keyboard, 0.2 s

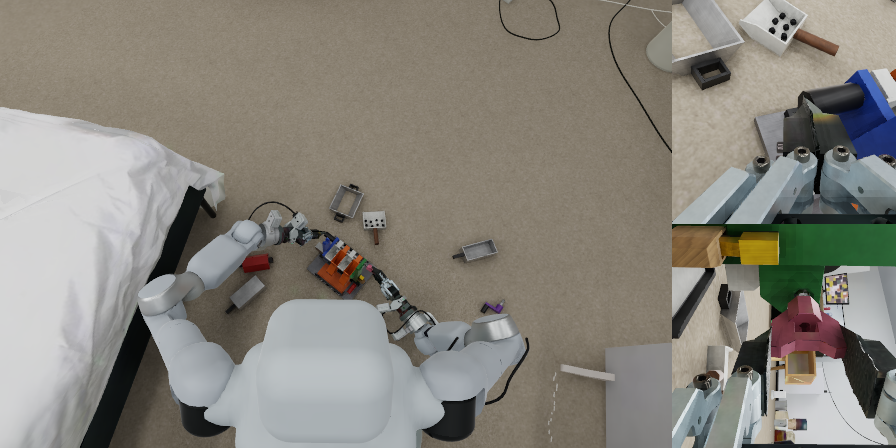R 134 1375 327, -60 0 80, 1 -100 1, 40. L -44 1367 461, 81 54 21, 45 -34 -83, 0. Camera 1495, 0 94 34, 100 0 0

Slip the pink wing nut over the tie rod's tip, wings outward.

R> a1 f1 k2 j2 x12
